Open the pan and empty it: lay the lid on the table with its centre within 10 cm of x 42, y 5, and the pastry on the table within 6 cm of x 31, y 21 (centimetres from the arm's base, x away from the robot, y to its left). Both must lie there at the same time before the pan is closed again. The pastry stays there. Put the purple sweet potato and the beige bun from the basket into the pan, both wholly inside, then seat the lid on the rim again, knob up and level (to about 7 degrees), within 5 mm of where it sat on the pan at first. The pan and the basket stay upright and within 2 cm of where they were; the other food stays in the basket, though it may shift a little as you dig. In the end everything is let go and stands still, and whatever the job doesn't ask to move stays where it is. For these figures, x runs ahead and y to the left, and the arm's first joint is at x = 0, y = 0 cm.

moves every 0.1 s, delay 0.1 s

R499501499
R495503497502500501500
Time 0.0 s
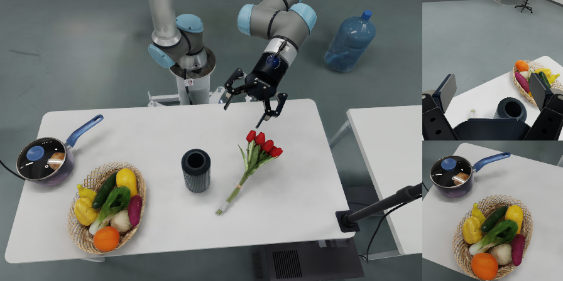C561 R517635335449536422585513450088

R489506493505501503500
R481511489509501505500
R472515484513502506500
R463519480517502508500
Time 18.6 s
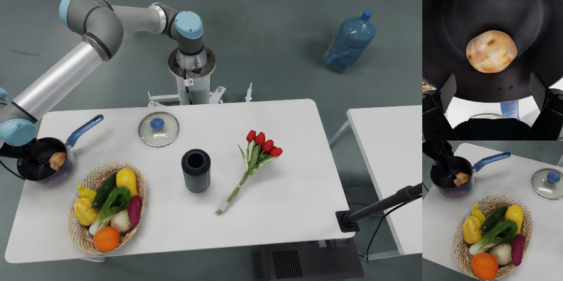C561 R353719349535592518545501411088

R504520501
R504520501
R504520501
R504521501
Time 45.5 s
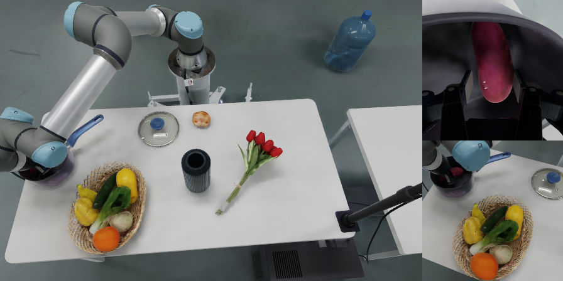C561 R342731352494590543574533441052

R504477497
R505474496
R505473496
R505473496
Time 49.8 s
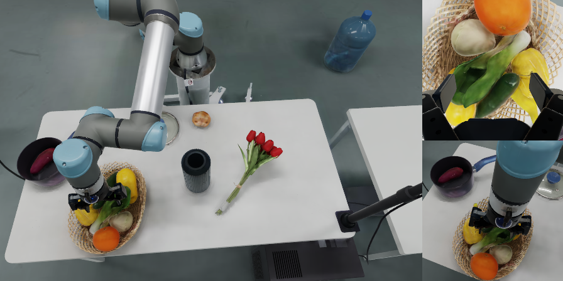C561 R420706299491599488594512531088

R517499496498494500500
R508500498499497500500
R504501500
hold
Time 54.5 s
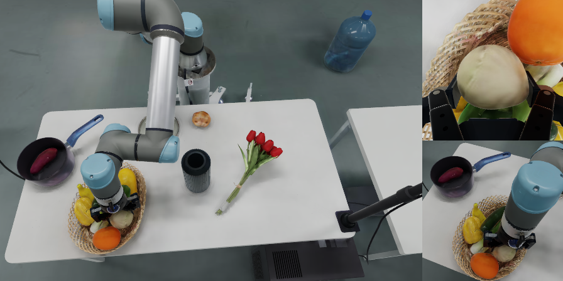C561 R427723295493599485591512539072

R500475499
R500475499
R500474499
R500473499
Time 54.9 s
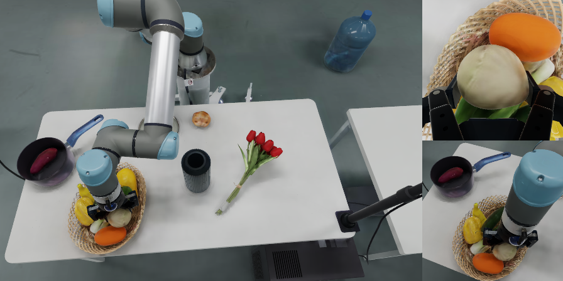C561 R427717295493599485591512539072

R500473499
R500472499
R500472499
R500475499
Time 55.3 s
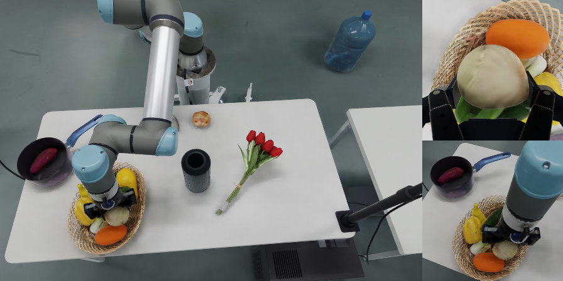C561 R427711295493599485591512539072

R500475499
R500475499
R500474499
R500473499
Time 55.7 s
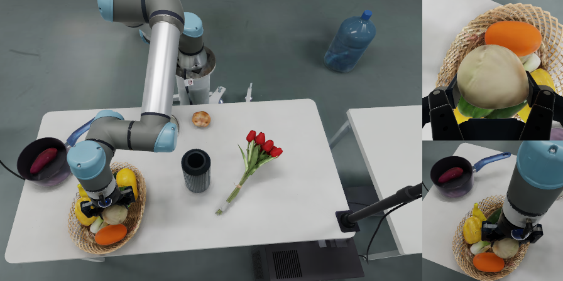C561 R427706295493599485591512539072

R500472499
R500472500
R500475500
R500481500
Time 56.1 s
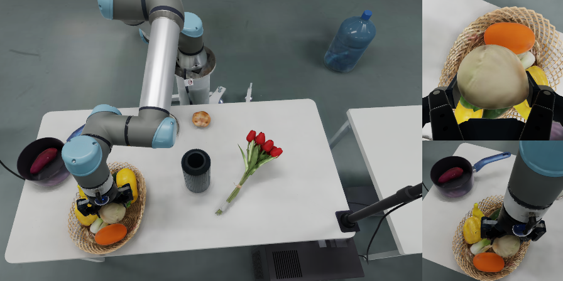C561 R427699295493599485591512539072

R500486499
R500491499
R500494499
R500496499
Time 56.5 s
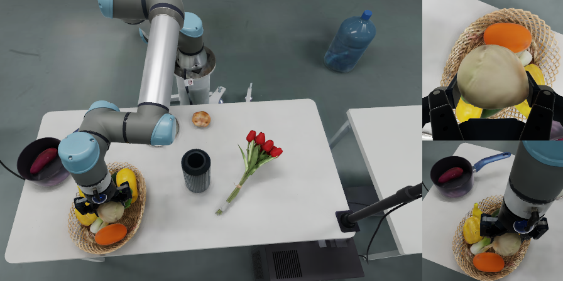C561 R427697295493599485591512538072

R500496500
R500497500
R501498500
hold
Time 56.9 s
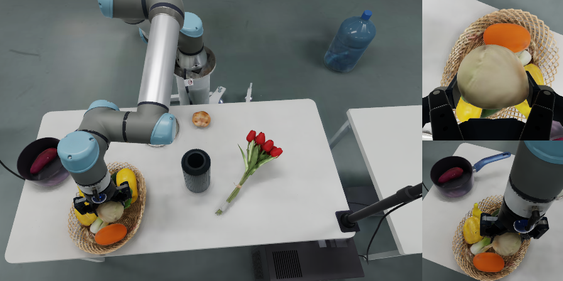C561 R426696295493599485591513538072

hold
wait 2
R487503504500500499490
R454508517500500496490
R409514538499500493490
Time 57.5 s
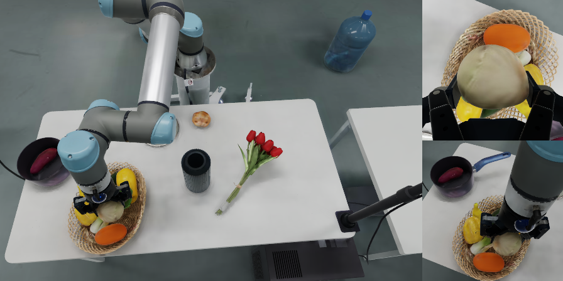C561 R426696295493599484591513538072

R362521564498501489490
R380518558498501491490
R410513546498501493490
R395515562496501492490
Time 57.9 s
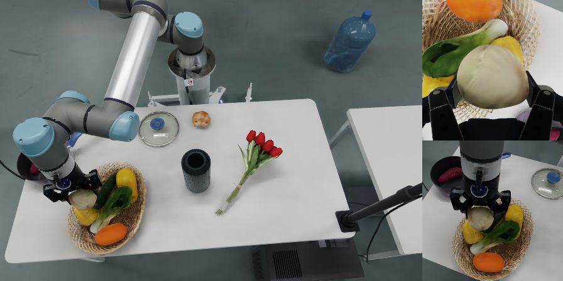C561 R397700308500599483592506538072

R375517585493501491490
R392515575494500492490
R419511559495500495490
R416511569493500495490
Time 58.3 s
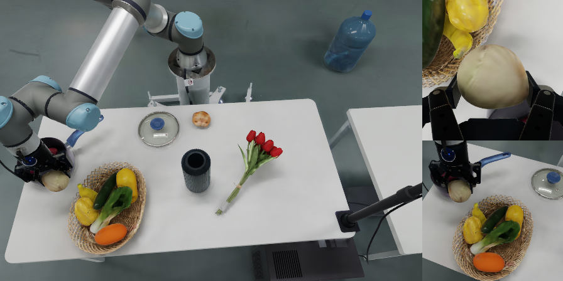C561 R375703322506598479593502537072

R415510575492501495490
R422509572492501495490
R442507556494501497490
R464504536496500498490
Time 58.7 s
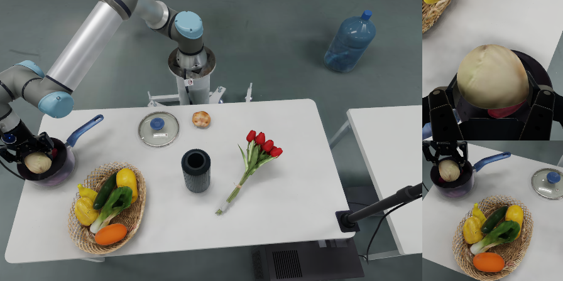C561 R353705340510596473593500536072

R481503520
R491502510
R495501505
R498501503
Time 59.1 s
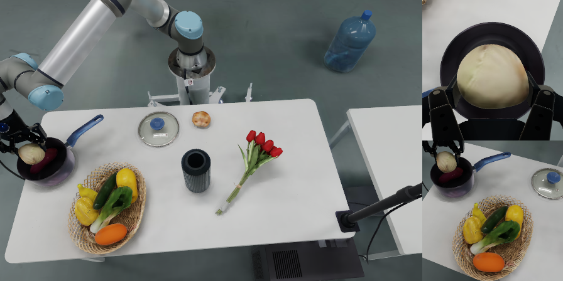C561 R349706344511595471593500536072

R499501502
hold
hold
hold
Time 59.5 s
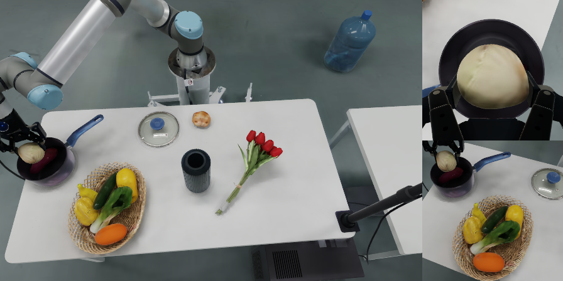C561 R348706345511595471593500537072

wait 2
R501505498
R501511497
R502517496
R502523496
R502526496
R502526496
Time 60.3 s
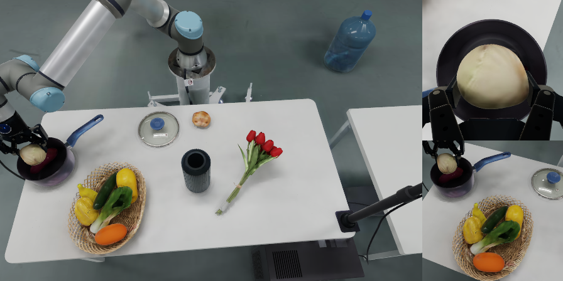C561 R349710344511595471593500537072

R502526495
R502525496
R502525496
R502526496
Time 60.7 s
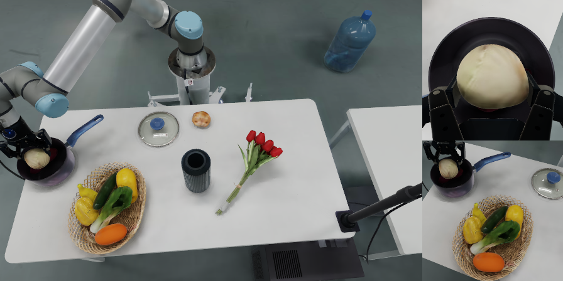C561 R349715343511595471593500537072

R502526496
R502527496
R502527495
R502527495
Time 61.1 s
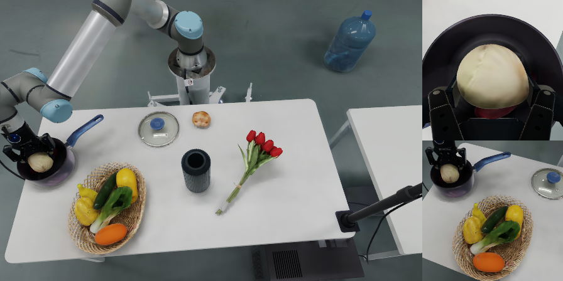C561 R349721342511595471593500537072

R503527495
R503525496
R502522497
R502520497
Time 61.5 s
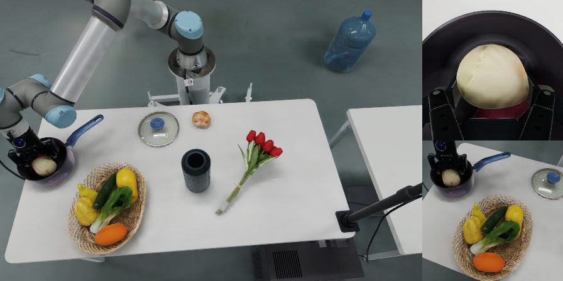C561 R350727341511595471593500537072

R501516498
R501513498
R501509499501500500514
R501507500501500500511
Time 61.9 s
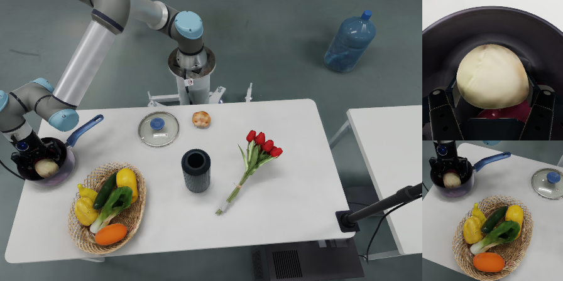C561 R350730341511595471593500537072

R501504500501500500511
R500503500500500500511
R499496502500500500511
R499491504
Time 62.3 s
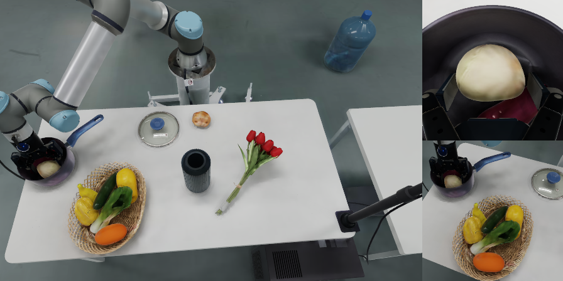C561 R350730340511595471593500537082

R498485506
R497480507
R497481506
R497480507
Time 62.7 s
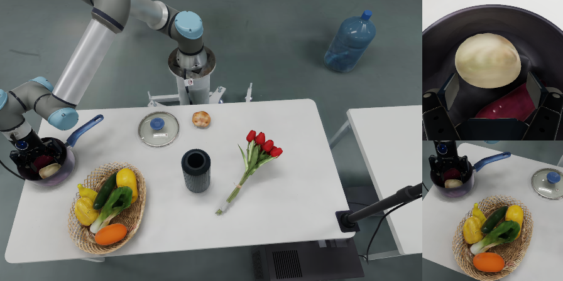C561 R350728342511595471593500537082

R497478507
R496476507
R496475507
R497478506
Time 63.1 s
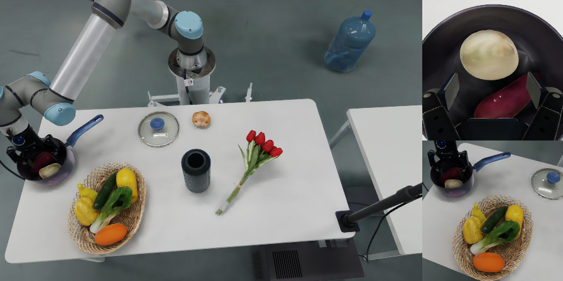C561 R349723344511595472593500537082

R497478506500500500505
R497478506500500500505
R497482505500500500505
R498487503500500500505
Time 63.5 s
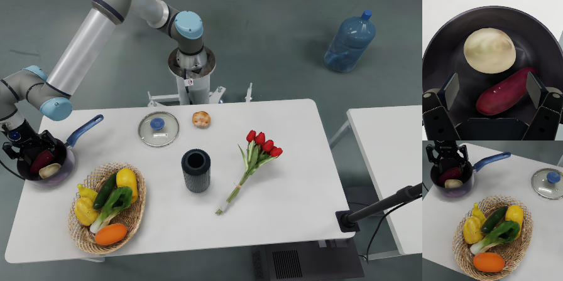C561 R349719345511595472593500537084

R498491502
R499494501
R499496500
R499497500
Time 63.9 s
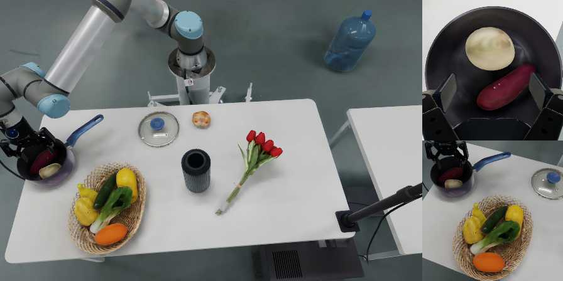C561 R349716346511595472593500537088

R499498500
hold
hold
hold
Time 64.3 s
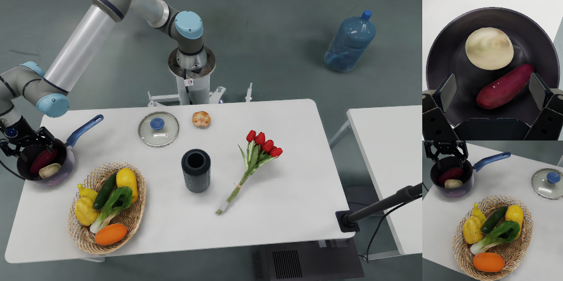C561 R348716346511595472593500537088

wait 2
R507501499
R525500497502499500500
R554499497504497500500
R587499499507495500500
R618499505509493501500
R643500516511492502500
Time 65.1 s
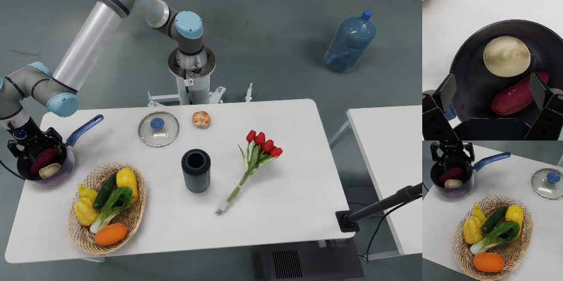C561 R359715345512596474592499539088

R617501517509493502500
R627504530510492503500
R632508546510491504500
R605508540508493504500
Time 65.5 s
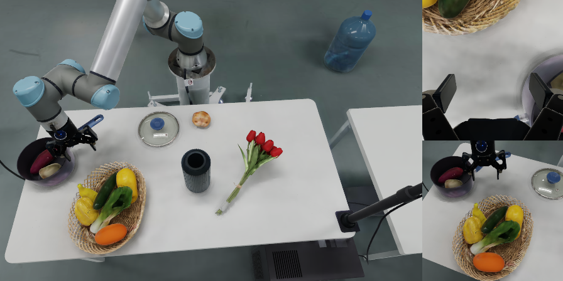C561 R391715349512598483590497544088

R612511555509492505500
R610515568509491506500
R586513558507493505500
R585517568507492506500
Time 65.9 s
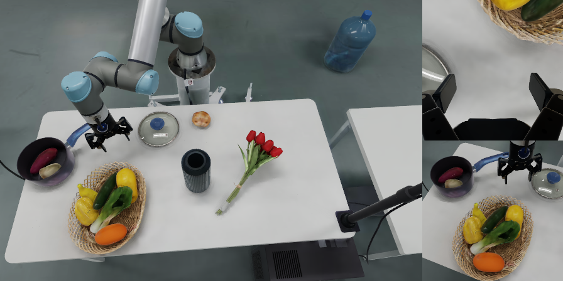C561 R418717361509599491586497550088

R577520573507492507500
R570522577506492507500
R559521572506493507500
R542518558504494505500
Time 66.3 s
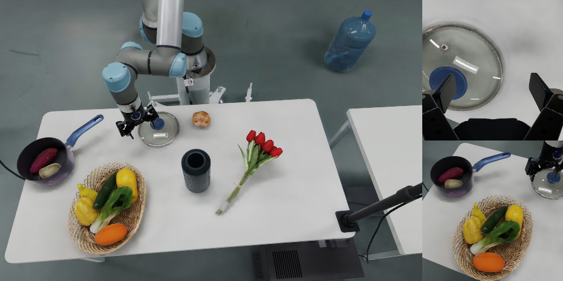C561 R438721378504600497583498556088

R526513540503496504500
R514508524502498502500
R507505513
R503503506
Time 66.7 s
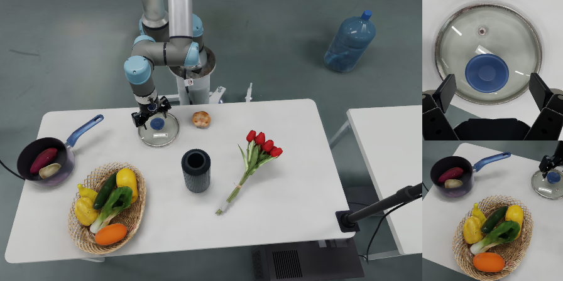C561 R445725389500600500581500559088

R502502503
R501501502
hold
hold
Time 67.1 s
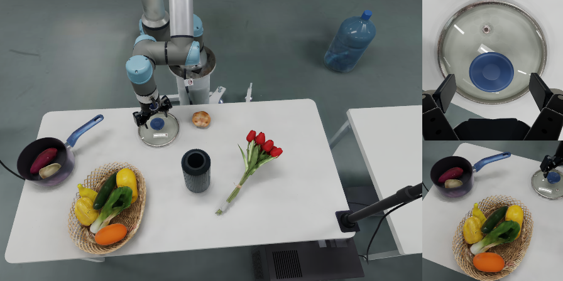C561 R446725390500600500581500559088

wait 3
R500506500
R500512500
R500515500
R500517500
R500516499
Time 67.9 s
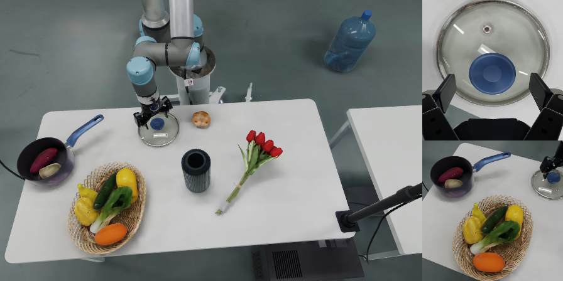C561 R446728390500600501581500559088

R500514499
R500512499
R500509500500500500460
R500506500500500500460
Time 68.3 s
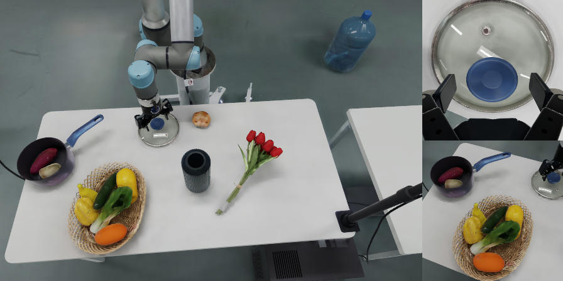C561 R446730390500600501581500559088

R500503500500500500460
hold
R500500500500500500460
R500499500500500500460
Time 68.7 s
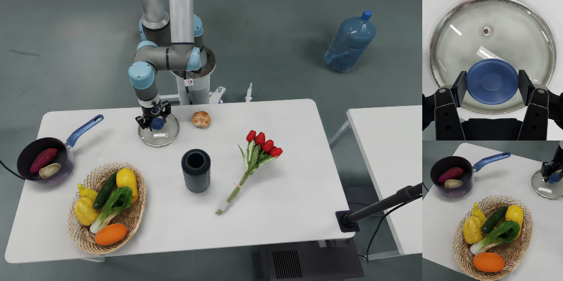C561 R446731390500600500581500559059

R500496500500500500460
R500493500500500500460
R500487500500500500460
R500482499
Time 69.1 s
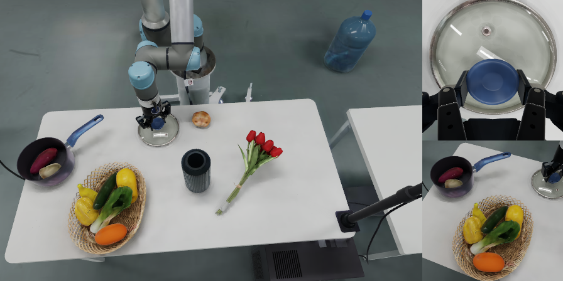C561 R446731390500600501581499559059

R500478498
R500475498
R500474498
R500477499
